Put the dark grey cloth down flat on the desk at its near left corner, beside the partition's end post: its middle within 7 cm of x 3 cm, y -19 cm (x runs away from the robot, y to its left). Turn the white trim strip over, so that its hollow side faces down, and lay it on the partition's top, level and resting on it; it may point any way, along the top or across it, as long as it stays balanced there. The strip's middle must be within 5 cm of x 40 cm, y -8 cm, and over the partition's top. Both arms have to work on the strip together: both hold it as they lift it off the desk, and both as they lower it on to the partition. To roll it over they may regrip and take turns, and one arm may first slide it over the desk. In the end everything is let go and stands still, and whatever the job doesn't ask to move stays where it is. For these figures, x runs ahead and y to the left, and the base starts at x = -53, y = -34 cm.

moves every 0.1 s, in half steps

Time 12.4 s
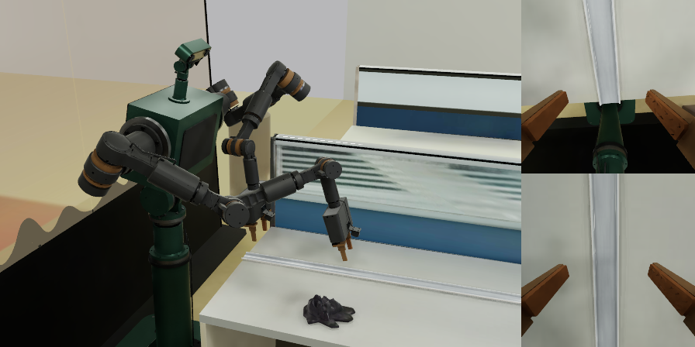C520 R564718669528596490467500406072e477668641 L498714692513599496459501409072e514597751 E500538

L539534491495484491500e450478476
L530518495495488493500e469488486
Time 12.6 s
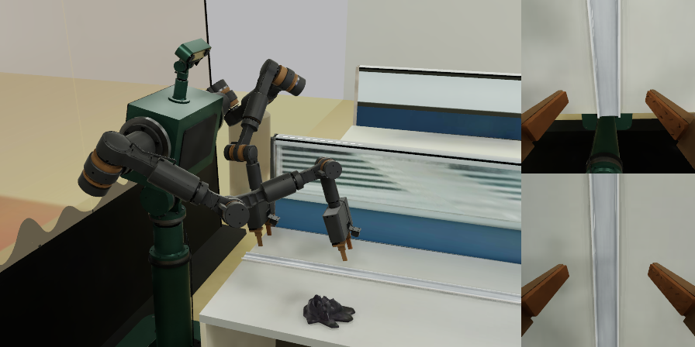C520 R564718669528596490467500406072e477668641 L501717691515599495464501407072e510595749 E500538

L512506498e487496494
hold
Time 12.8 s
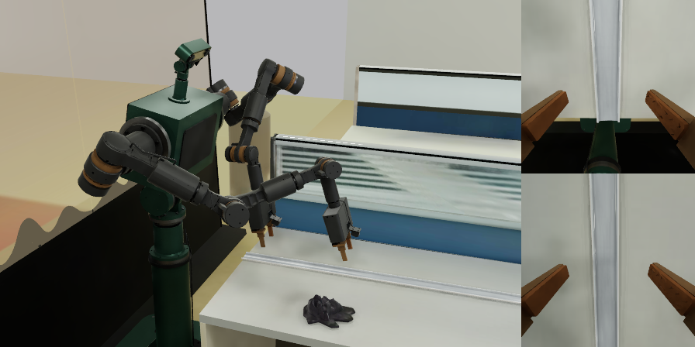C520 R564718669528596490467500406072e477668641 L503718691517598494466500406072e509595749 E500538

hold
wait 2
R501512504 L502514499
